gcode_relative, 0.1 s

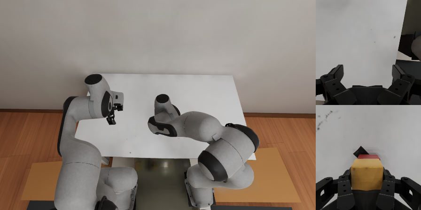R 355 -23 81, -2 1 -100, -69 72 2, 44. L 327 248 301, 0 -3 -100, -100 -2 0, 85. Camera -119 29 1133, 52 -3 -85, -6 -100 0

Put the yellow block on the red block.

T1 G91 G1 X0.0 Y0.0 Z0.0 A0.0 B0.0 C0.0 S3.8
